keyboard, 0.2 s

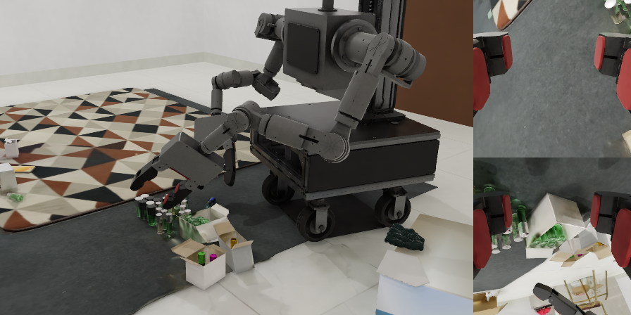R -89 813 1933, -1 75 -66, 93 -23 -28, 106. L -285 720 1626, -64 67 38, 76 63 17, 106. Camera 947, 0 34 94, 100 0 0

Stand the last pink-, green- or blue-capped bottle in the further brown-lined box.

R> a2 f3 w3 i1 e6 l5 x1 L> x1
